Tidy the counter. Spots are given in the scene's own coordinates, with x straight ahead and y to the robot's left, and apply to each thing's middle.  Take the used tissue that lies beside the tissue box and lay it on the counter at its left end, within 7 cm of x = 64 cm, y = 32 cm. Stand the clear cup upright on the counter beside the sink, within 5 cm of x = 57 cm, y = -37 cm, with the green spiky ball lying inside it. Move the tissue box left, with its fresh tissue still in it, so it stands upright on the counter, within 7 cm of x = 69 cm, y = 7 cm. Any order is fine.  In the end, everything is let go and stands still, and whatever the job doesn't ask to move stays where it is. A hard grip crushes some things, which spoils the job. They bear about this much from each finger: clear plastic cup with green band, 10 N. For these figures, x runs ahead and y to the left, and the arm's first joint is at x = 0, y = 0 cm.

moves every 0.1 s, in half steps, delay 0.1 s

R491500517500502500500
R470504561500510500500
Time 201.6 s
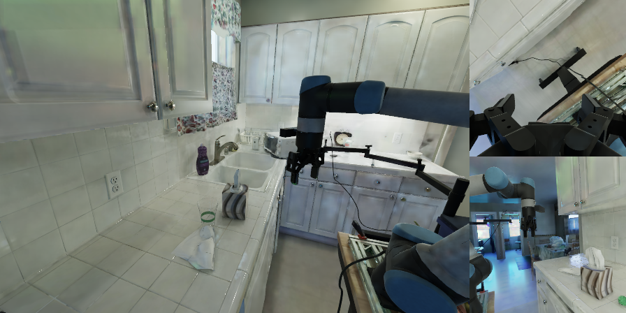C517 R558567388503600499586498551085

R444514630501522501500
R421530711501536501500
R433528689501532501500
R431546745501540501500
R443570792501546501500
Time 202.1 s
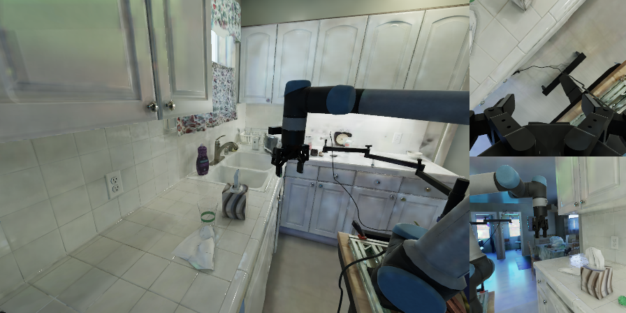C517 R550569408502600500591498541085

R458562742501536501500
R473582778501542501500
R488566703501530501500
R501580724501534501500
R513586718501532501500
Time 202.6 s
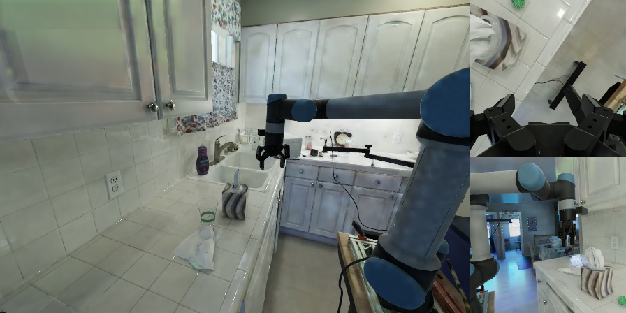C517 R543579446501600500598499522085

R517580690500528500500
R517562638500520500500
R511540585500512500500
R507524546500508500500
R505512523
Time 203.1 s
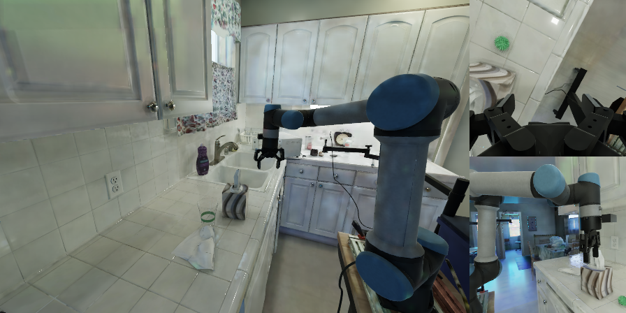C517 R545588470501600501600499510085

R502508511
R503506506
R501504501
hold
hold
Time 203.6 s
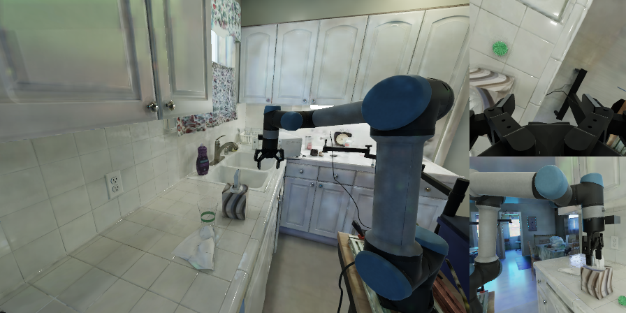C517 R545590472501600501600499508085

hold
R481514509500496500500
R435552536500490500500
R373606567499482501500
R318660583499474501500
R341640570499478501500
R331658560499476501500
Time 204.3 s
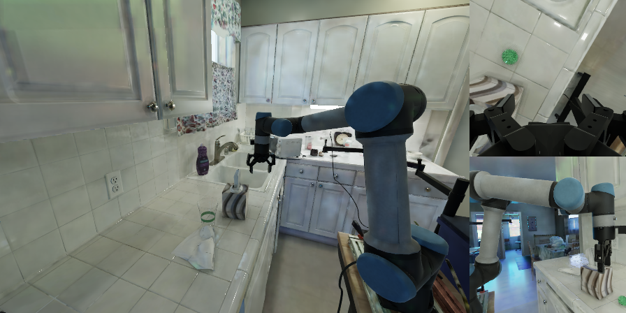C517 R534600479501600500599499513085

R360636541499480501500
R396602526500486500500
R432566515500490500500
R462536506
R480516502
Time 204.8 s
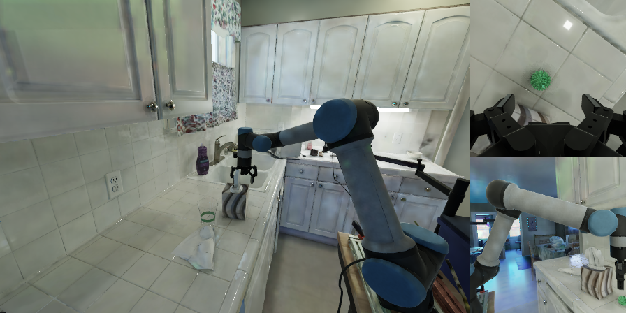C517 R515618486500600500598500522085

R489508500
R493502498
R496500498
hold
hold
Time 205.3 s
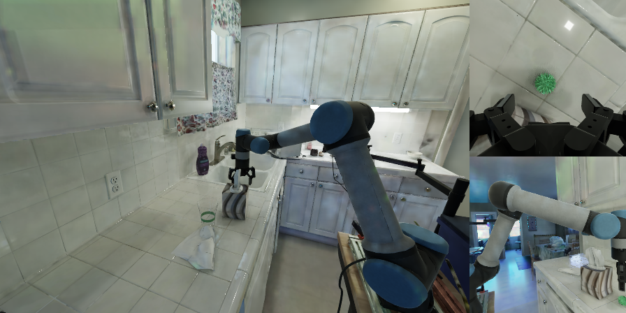C517 R513620486500600500597500523085

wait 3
R500510500500500500490
R497522500500500500490
R496534501500500500483
R494544500500500500483
R494548500500500500483
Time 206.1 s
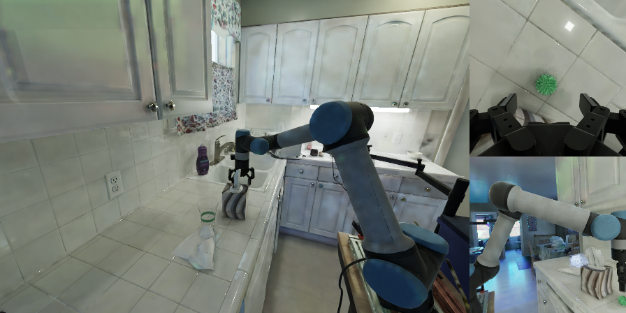C517 R513621486500600500597500523077

R496552498500500500488
R499554499500502500490
R500554497499502499493
R500554497
R500552497
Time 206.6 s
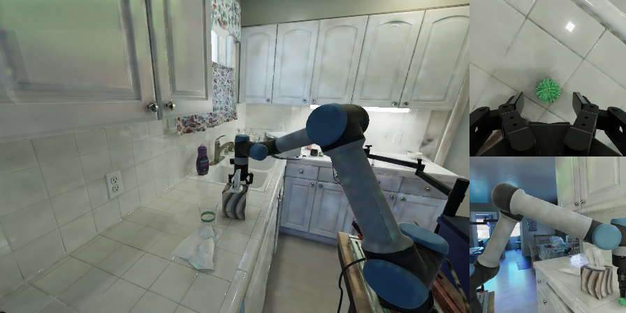C517 R512628487500600501597500523062

R502544496
R502538496
R502528496499500501460
R503520497499500501460
R503514497499500501460
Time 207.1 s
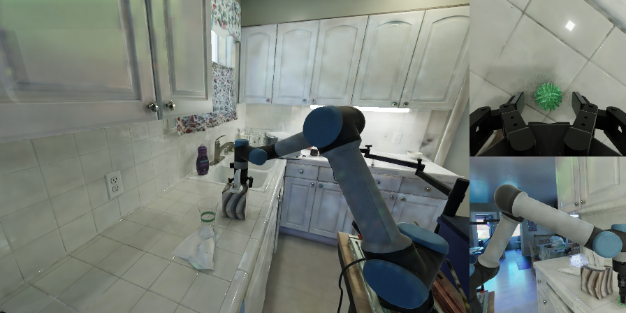C517 R512633487500600500597500523061

R503510497
R503508497499500499460
R503506497499500499463
R504506499499500499468
R503504500499500499468
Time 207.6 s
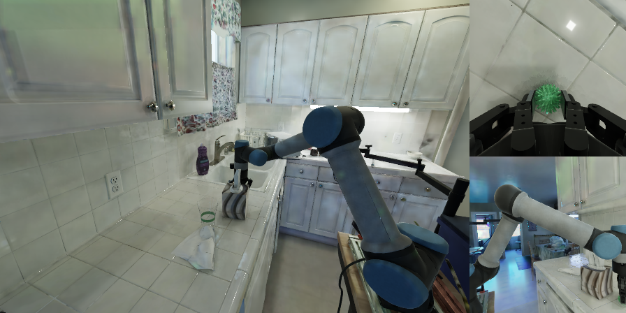C517 R512634486500600500597500523032

R503502500500500500468
hold
hold
hold
hold
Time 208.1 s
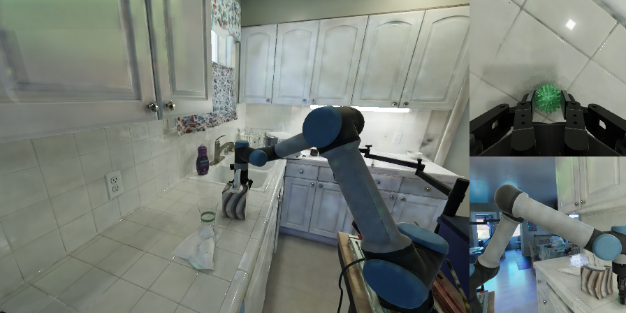C517 R512635486500600500597500523032

R499468501
R499440501
R485402514507492502490
R474370527514484503490
R458360543524472508490
R444362555529464511490
R434368562535458514490
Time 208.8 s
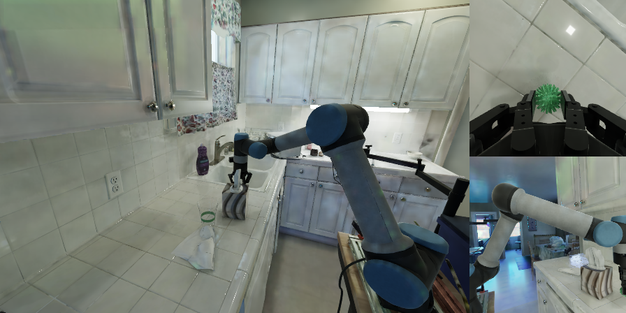C517 R510623489499600504596500529032

R429372567538454517490
R426376570538452520490
R423376570539452521490
R429384564535454522490
R432390559532458522490
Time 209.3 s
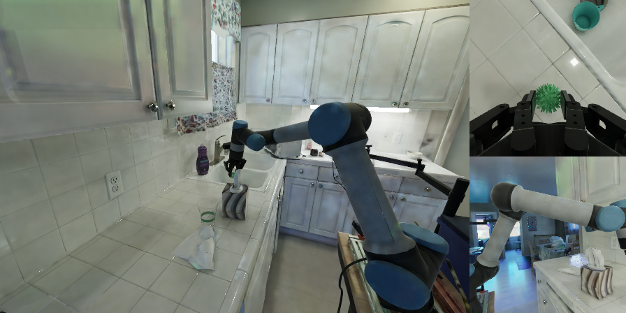C517 R501607499488597520587500550032

R449416542524468516490
R464438529517480512490
R480460516510488507490
R487474509506494503490
R493482504
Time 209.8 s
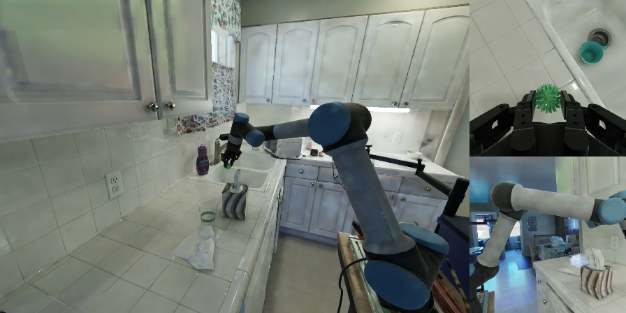C517 R494597505478594527578500563032

R494486503
R496490501
R497494500
hold
hold
